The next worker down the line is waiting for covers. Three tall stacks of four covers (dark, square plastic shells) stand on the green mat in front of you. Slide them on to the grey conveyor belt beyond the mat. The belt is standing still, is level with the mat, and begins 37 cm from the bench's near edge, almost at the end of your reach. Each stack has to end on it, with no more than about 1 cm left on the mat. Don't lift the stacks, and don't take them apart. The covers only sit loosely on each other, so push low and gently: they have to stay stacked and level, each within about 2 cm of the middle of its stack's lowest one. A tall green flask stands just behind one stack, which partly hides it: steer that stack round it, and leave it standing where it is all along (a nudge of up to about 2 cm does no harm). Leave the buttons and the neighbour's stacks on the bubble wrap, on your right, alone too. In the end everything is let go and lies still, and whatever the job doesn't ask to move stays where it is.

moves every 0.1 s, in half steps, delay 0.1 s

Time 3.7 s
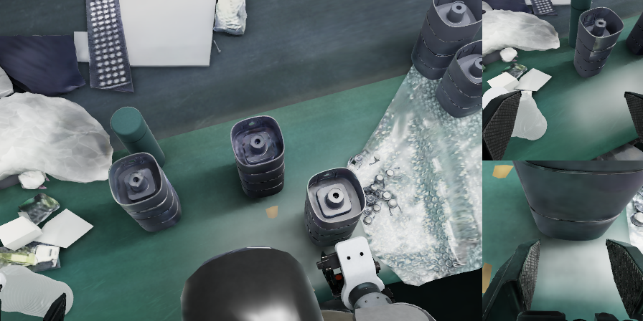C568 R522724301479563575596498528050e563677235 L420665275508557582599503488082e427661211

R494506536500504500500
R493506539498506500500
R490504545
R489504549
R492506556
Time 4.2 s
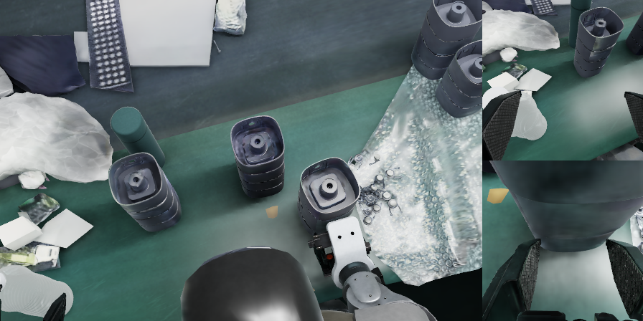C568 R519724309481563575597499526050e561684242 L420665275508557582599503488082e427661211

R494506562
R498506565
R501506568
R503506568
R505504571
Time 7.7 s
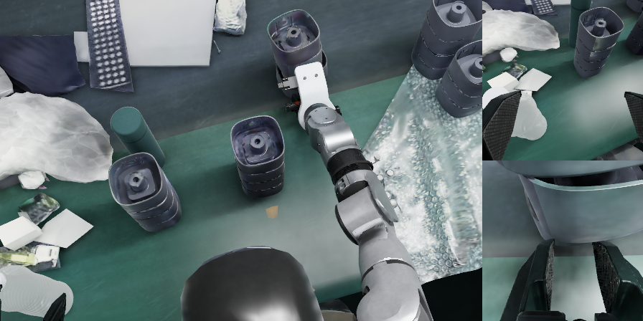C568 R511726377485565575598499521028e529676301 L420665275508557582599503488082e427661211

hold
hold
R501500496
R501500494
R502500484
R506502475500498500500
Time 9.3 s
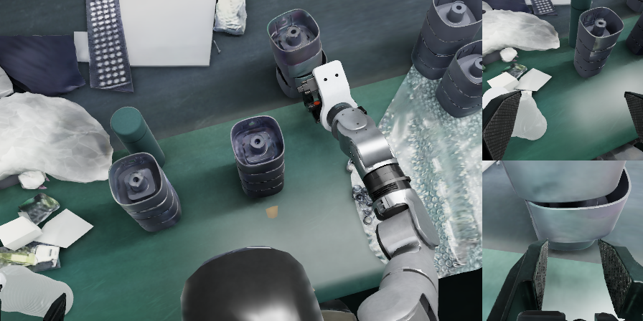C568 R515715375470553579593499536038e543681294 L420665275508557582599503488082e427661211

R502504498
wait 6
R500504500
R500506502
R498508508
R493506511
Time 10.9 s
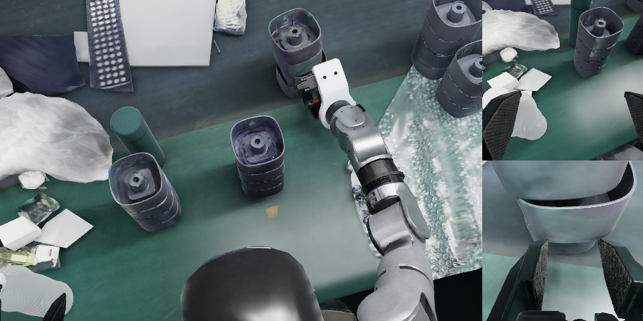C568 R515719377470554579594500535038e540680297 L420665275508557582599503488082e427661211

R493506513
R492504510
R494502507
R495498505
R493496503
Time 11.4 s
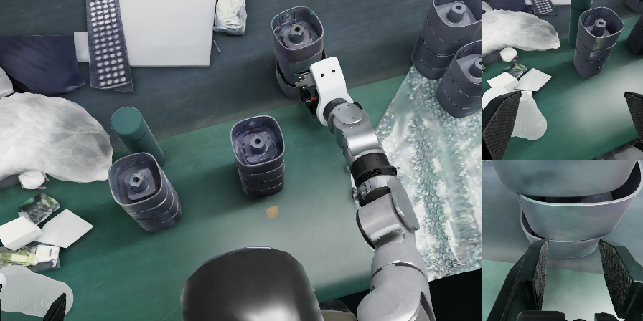C568 R514720379470554579594500535038e537678299 L420665275508557582599503488082e427661211

R493496503
R494496501
R494498501
R492496500
R496496501
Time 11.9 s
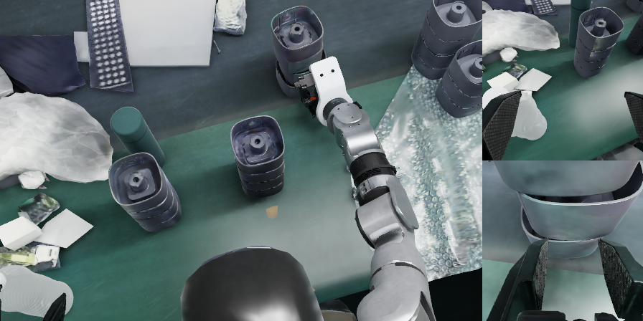C568 R514720379470554579593500536038e536677299 L420665275508557582599503488082e427661211

R496496501
hold
hold
R500498498
R501498494
R506500483
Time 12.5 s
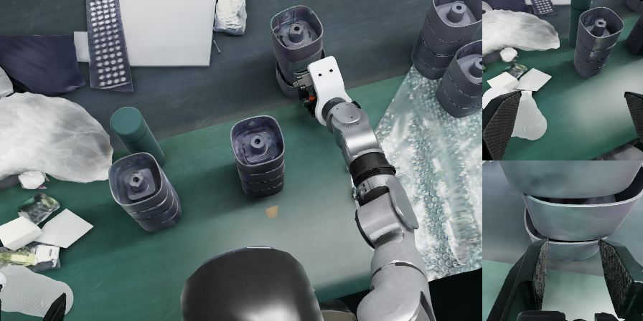C568 R513719379469553579593499537038e537678298 L420665275508557582599503488082e427661211

R516504473
R520502455500500502507
R518496445501500504507
R516494430501502504508
R511490423499504504505
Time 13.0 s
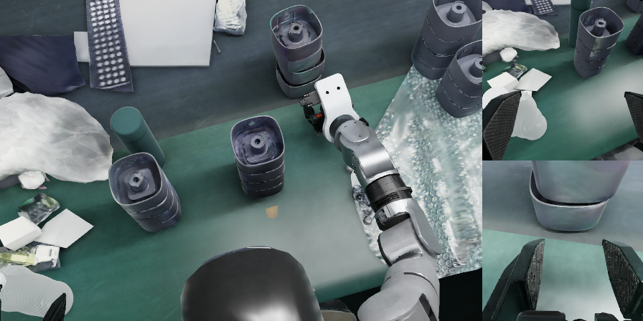C568 R516721370469554578593498537045e545684290 L420665275508557582599503488082e427661211

R506490409499504504500
R504492398497504503500
R497494385493504503500
R490494379492504500500
R474496377489504495500
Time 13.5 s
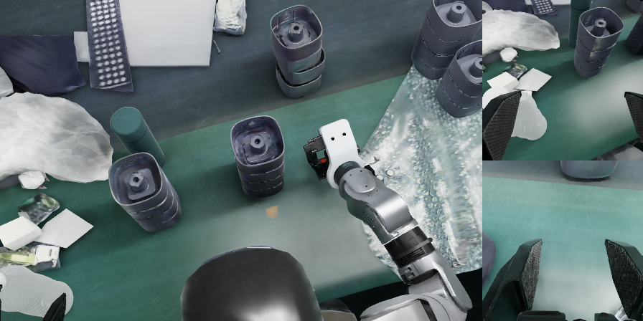C568 R516722347470557577593501536048e553691272 L420665275508557582599503488082e427661211

R463498379486504491500
R437508394488506491500
R420518408492508492500
R421524441497510493500
R432526464501510494500
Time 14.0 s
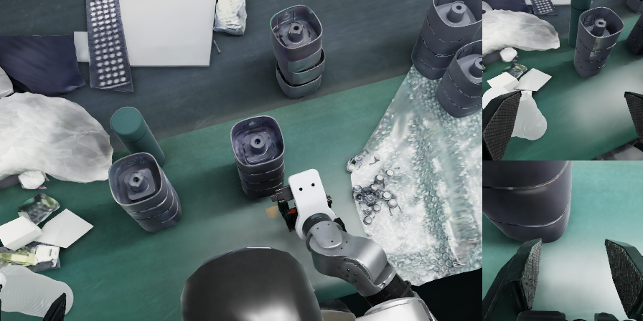C568 R502721325474561575595501531048e547696260 L420665275508557582599503488082e427661211

R451526481503508497500
R468522487503506497500
R488518489
R496514491
R500512490
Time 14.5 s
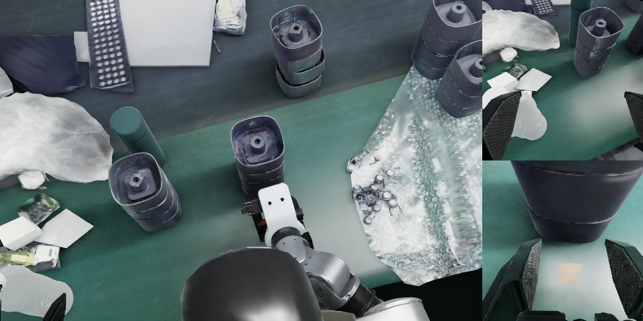C568 R493723323479559578596498527048e539698258 L420665275508557582599503488082e427661211

R500510490
R501510488
R501510488
R502510490
R501506494
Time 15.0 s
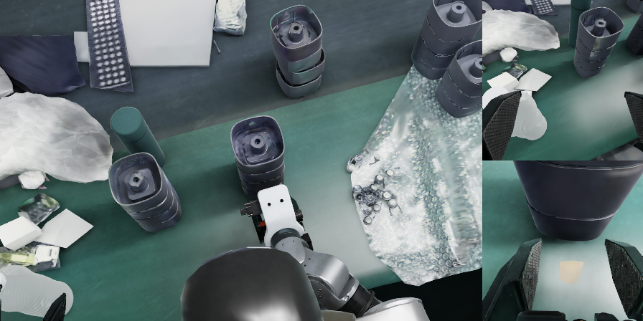C568 R493724323479559578596498527048e539698258 L420665275508557582599503488082e427661211

R501504496
R500504498
hold
hold
hold
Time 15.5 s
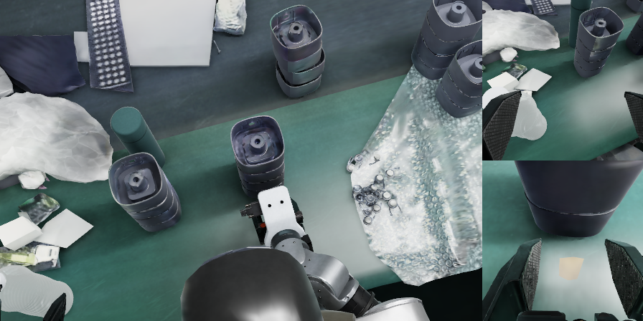C568 R494724322480560577596498527048e539698258 L420665275508557582599503488082e427661211

hold
R499500504
R498500510
R495500521
R495500534
R493500539
R493502541
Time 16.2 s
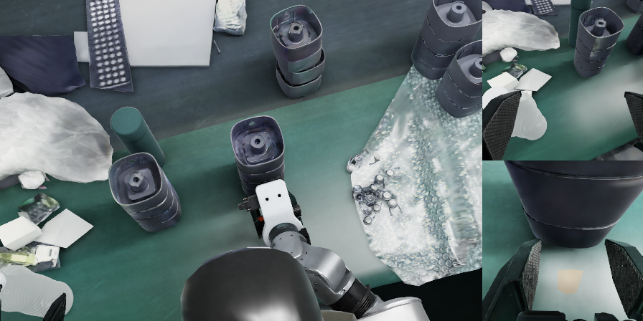C568 R493724326480560578596497526048e537698261 L420665275508557582599503488082e427661211

R492502547498502502500
R490500555
R490500563
R491500568500504502500
R495502571
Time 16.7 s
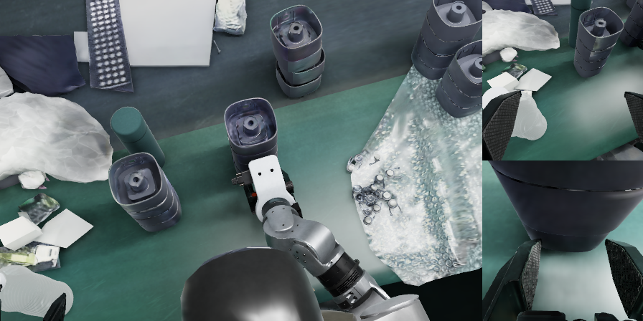C568 R490725337481560577596497526049e533697270 L420665275508557582599503488082e427661211

R496500573
R496498573
R496498575
R496496575
R498496575500502500500
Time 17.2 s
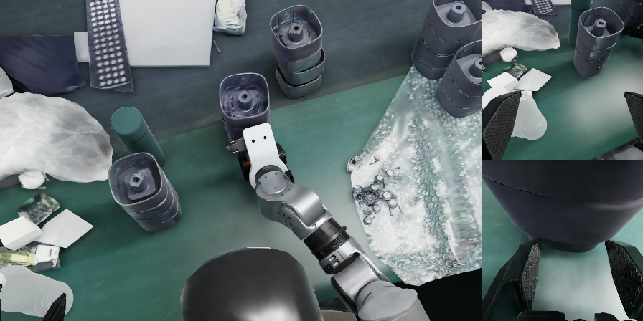C568 R488726351480561577597498526049e527693282 L420665275508557582599503488082e427661211

R498494575502498500491
R498494573502498500491
R501494568502498502486
R501492560502498502490
R502492546502498500491
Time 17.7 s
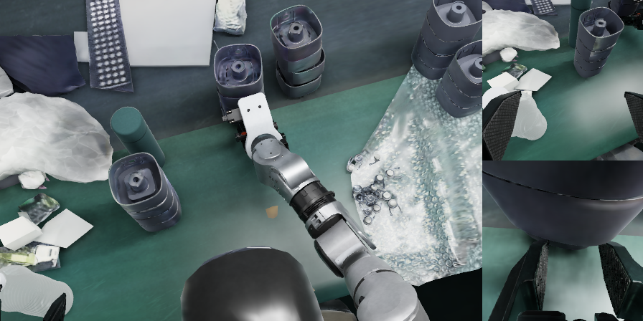C568 R485727365478562575596498529035e522684293 L420665275508557582599503488082e427661211

R504492536504498501495
R501488525
R500484520
R498480516
R497478516
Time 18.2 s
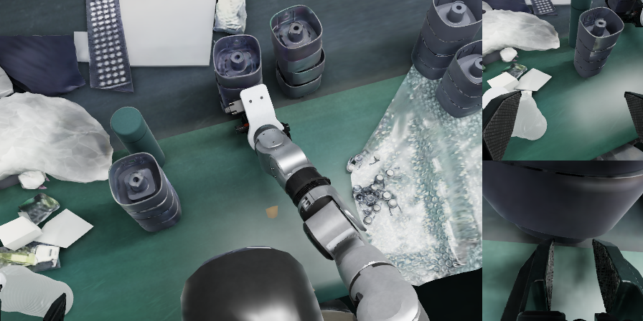C568 R486729369478563574595498530028e518678297 L420665275508557582599503488082e427661211

R495474515505500503500
R497476516
R497480512
R498486508
R499492506
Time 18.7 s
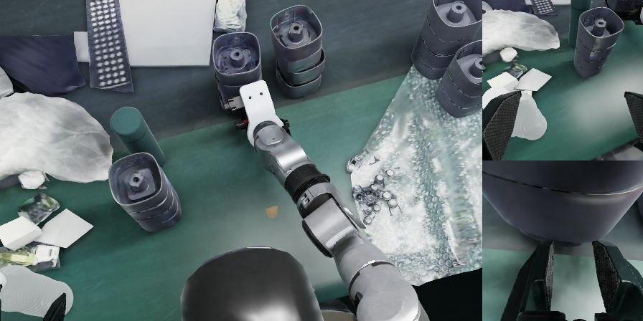C568 R486726370477561575595499530028e518677298 L420665275508557582599503488082e427661211

R500496502
hold
hold
hold
R500504498
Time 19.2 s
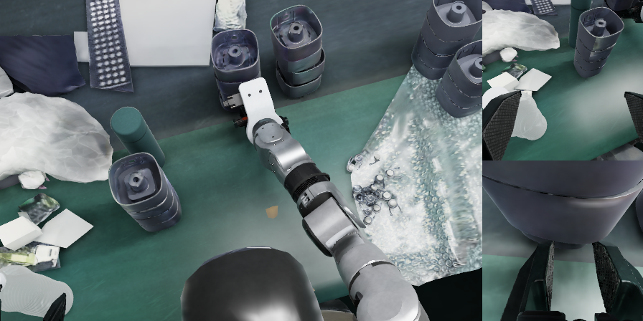C568 R485725371476560576595499530028e518677298 L420665275508557582599503488082e427661211

R500504498
R502504498
hold
hold
R500502498 L503508507496504501500
R501502494 L507516514493510505500
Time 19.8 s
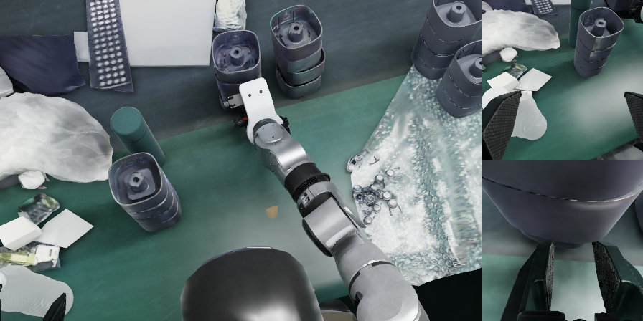C568 R486725371477561576595499530028e519678297 L420665275509557582599503488082e427661212

R503500486 L515538534485524511483
R504496482 L521556552478534516483
R506490473502496500500 L530580566475540519476e474472533
R508488463502494500500 L533592571477542520484e474470541
R514482454503488503500 L539598566485534513492
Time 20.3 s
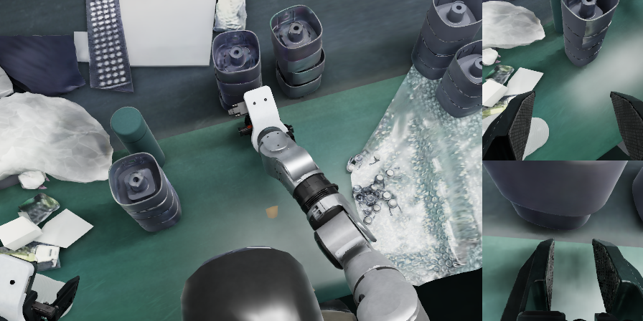C568 R488727367477562575595498531028e524684293 L424676284518570569594509466056e423658216

R518478449505482503500 L540596562492526507500
R528472441507474504500 L537594553500516500500
R532466431507466506500 L538592549505510497500
R540458423507462506519 L536592543510504492500
R540454413505460507519 L535594538513502487500
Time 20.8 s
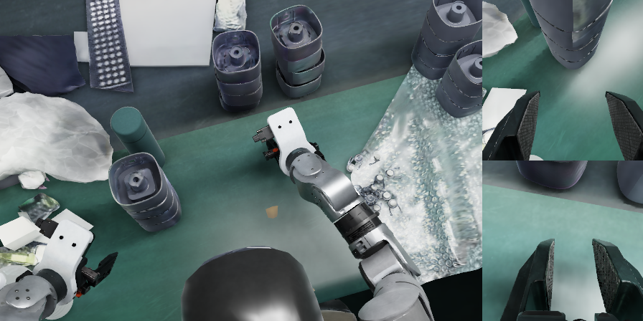C568 R498724354466560573589497545032e540691283 L431697296525573564587512452051e420657224

R534456420503464507537 L528604539519498480500
R531458433502472509528 L524616540522496476500
R522468458503482507523 L518602531519500480500
R516476473501490504511 L514582521514504485500
R510482492501496504505 L505546513510504492500
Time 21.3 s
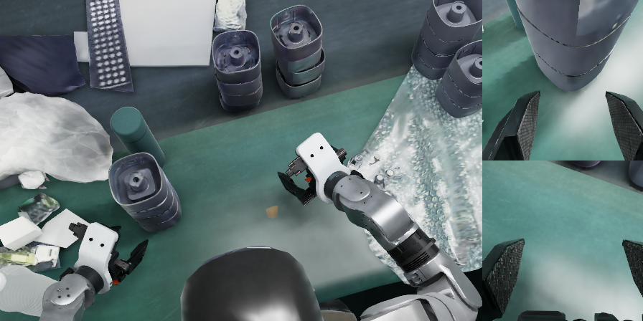C568 R505718339449558563577498564079e556688274 L437720305534558574590503457051e422673229

R511492498 L504524511510504494500
R510500500 L504504509507504497500
R510500500 L506492510506504499500
R512500503 L506486510506504501500
R512500503 L506486510506504499500
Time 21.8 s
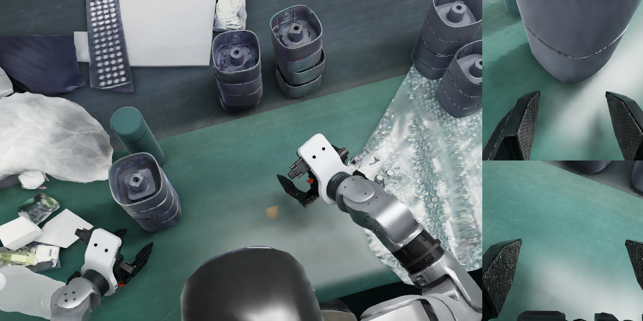C568 R505716338447557562576499566081e558688273 L437726306536555575590501456051e425679231

R508500502 L506486510506502499500
R506500501 L506486510
L505488507
L503490507
L501494504
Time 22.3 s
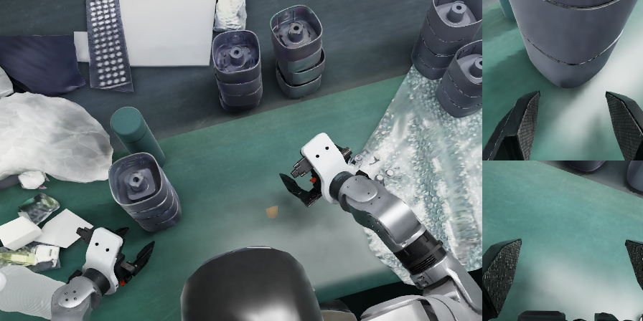C568 R506716338447557563576499564081e558688273 L438725306537554575589501455051e425679231

L499496504
hold
hold
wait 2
L501500504
L502500509
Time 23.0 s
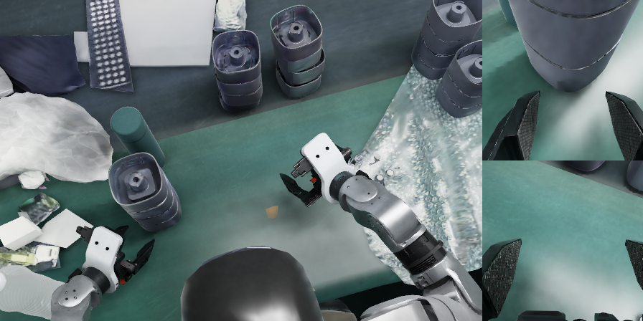C568 R506716338447557563576499564081e558688273 L438725307538553576589502455051e425679231

L506502520
L511506525
L517510526496510501500
L521512525494520501500
L527512526494520501500
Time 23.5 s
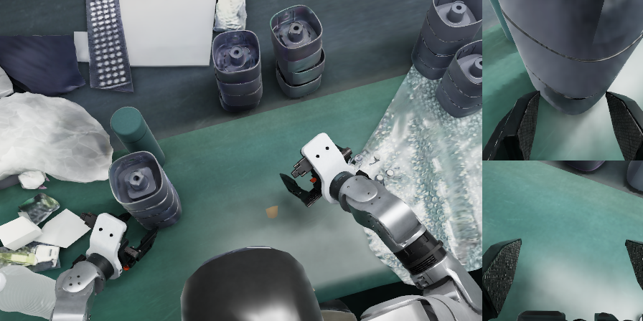C568 R506716338447557563576499564081e558688273 L440723314540552576588503452052e425681236

L535514526494516501500
L547514527494504501500
L553514528494494501500
L557510531496480499500
L560506534498470500500
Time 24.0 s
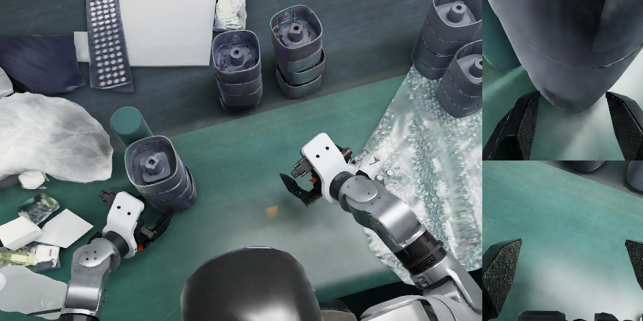C568 R506716338447557563576499564081e558688273 L447724321541553574587502451052e428684244

L555502537498462500500
L553500540498458502500
L543500546498454502500
L540500550498452502500
L529502554498454502500
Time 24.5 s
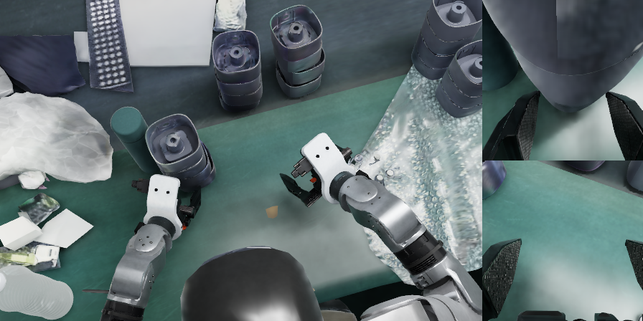C568 R506716338447557563576499564081e558688273 L458725332515553583598501482052e439692250

L518502557497458503500
L507506559497462505500
L501504562499466506500
L500502564499472504500
L496502565499476506500
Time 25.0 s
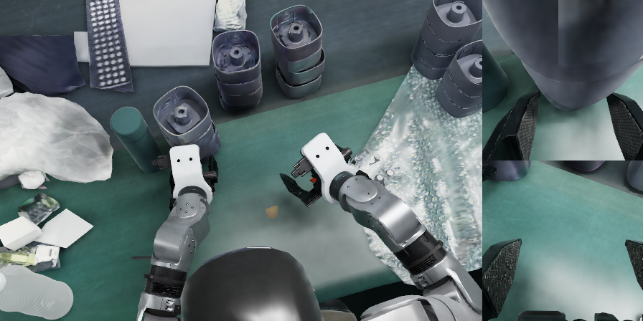C568 R506716338447557563576499564081e558688273 L461725345489555583599501513052e453694263

L497502561499486504489
L494504556499492506489
L495502550501498504485
L494500544501502504490
L503498533502506502491
